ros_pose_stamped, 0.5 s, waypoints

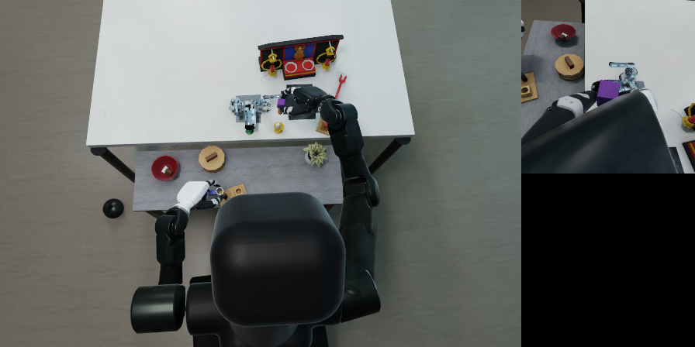R 566 -111 206, 17 80 -58, 99 -12 12, 20, tips -32 64 206, -24 102 200, -28 70 135, -50 80 129, -71 91 124. L 341 102 35, 24 -73 -64, 97 20 13, 25, tips 13 61 214, 7 107 209, 19 64 148, 41 72 143, 64 83 142. Camera 33 -11 1188, 30 -2 -95, -6 -100 0
right_pose: {position: {x: 0.5656, y: -0.1108, z: 0.2056}, orientation: {x: -0.644, y: -0.611, z: -0.378, w: 0.263}}
right_gripper: {position: 0.0203}
right_thumb: {thumb_x: -0.0317, thumb_y: 0.0638, thumb_z: 0.2060}
right_index: {index_x: -0.0235, index_y: 0.1020, index_z: 0.1996}
right_middle: {middle_x: -0.0280, middle_y: 0.0698, middle_z: 0.1354}
right_ring: {ring_x: -0.0496, ring_y: 0.0795, ring_z: 0.1287}
right_little: {little_x: -0.0709, little_y: 0.0913, little_z: 0.1245}
left_pose: {position: {x: 0.3408, y: 0.1024, z: 0.0348}, orientation: {x: 0.591, y: 0.686, z: -0.219, w: 0.362}}
left_gripper: {position: 0.0252}
left_thumb: {thumb_x: 0.0127, thumb_y: 0.0607, thumb_z: 0.2136}
left_index: {index_x: 0.0068, index_y: 0.1070, index_z: 0.2093}
left_middle: {middle_x: 0.0191, middle_y: 0.0637, middle_z: 0.1481}
left_ring: {ring_x: 0.0414, ring_y: 0.0716, ring_z: 0.1435}
left_little: {little_x: 0.0639, little_y: 0.0831, little_z: 0.1419}

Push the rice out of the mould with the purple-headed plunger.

right_gripper: {position: 0.0000}
right_thumb: {thumb_x: -0.0316, thumb_y: 0.0635, thumb_z: 0.2060}
right_index: {index_x: -0.0235, index_y: 0.1021, index_z: 0.1997}
left_pose: {position: {x: 0.3407, y: 0.0995, z: 0.0176}, orientation: {x: 0.590, y: 0.687, z: -0.226, w: 0.360}}
left_gripper: {position: 0.0000}
left_thumb: {thumb_x: 0.0125, thumb_y: 0.0605, thumb_z: 0.2137}
